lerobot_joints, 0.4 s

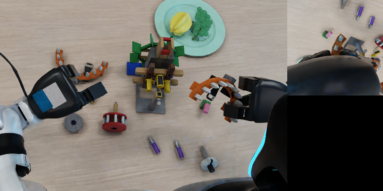R joints -76 -96 73 -22 -63 -27 -45, 236 -115 193, 31 15 -94, -36 93 2, 17, tips -33 74 132, -33 96 125, -59 42 53. L joints -26 63 -2 26 85 -58 85, 256 207 184, 35 -59 -73, -1 -78 62, 27, tips 25 66 118, 26 101 121, 54 44 49. Camera 6 210 728, 41 -20 -89, -6 -98 19
{"right_j1.pos": -75.8, "right_j2.pos": -95.7, "right_j3.pos": 73.2, "right_j4.pos": -22.2, "right_j5.pos": -62.5, "right_j6.pos": -26.6, "right_j7.pos": -45.2, "right_grip.pos": 18, "right_thumb_x.pos": -32.8, "right_thumb_y.pos": 73.5, "right_thumb_z.pos": 131.6, "right_index_x.pos": -33.4, "right_index_y.pos": 96.3, "right_index_z.pos": 124.5, "right_middle_x.pos": -59.2, "right_middle_y.pos": 42.2, "right_middle_z.pos": 53.2, "left_j1.pos": -25.6, "left_j2.pos": 62.6, "left_j3.pos": -1.9, "left_j4.pos": 25.6, "left_j5.pos": 85.3, "left_j6.pos": -58.4, "left_j7.pos": 85.2, "left_grip.pos": 29, "left_thumb_x.pos": 25.2, "left_thumb_y.pos": 66.0, "left_thumb_z.pos": 118.4, "left_index_x.pos": 25.6, "left_index_y.pos": 100.8, "left_index_z.pos": 120.6, "left_middle_x.pos": 54.4, "left_middle_y.pos": 44.3, "left_middle_z.pos": 48.7}

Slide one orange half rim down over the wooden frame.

{"right_j1.pos": -81.5, "right_j2.pos": -84.2, "right_j3.pos": 73.2, "right_j4.pos": -31.4, "right_j5.pos": -69.0, "right_j6.pos": -33.0, "right_j7.pos": -24.5, "right_grip.pos": 0, "right_thumb_x.pos": -32.8, "right_thumb_y.pos": 73.5, "right_thumb_z.pos": 131.6, "right_index_x.pos": -33.4, "right_index_y.pos": 96.3, "right_index_z.pos": 124.6, "right_middle_x.pos": -59.2, "right_middle_y.pos": 42.2, "right_middle_z.pos": 53.2, "left_j1.pos": -25.9, "left_j2.pos": 63.3, "left_j3.pos": -0.2, "left_j4.pos": 22.7, "left_j5.pos": 75.0, "left_j6.pos": -64.8, "left_j7.pos": 68.4, "left_grip.pos": 24, "left_thumb_x.pos": 25.0, "left_thumb_y.pos": 66.7, "left_thumb_z.pos": 118.3, "left_index_x.pos": 25.5, "left_index_y.pos": 100.4, "left_index_z.pos": 120.5, "left_middle_x.pos": 54.4, "left_middle_y.pos": 44.3, "left_middle_z.pos": 48.7}
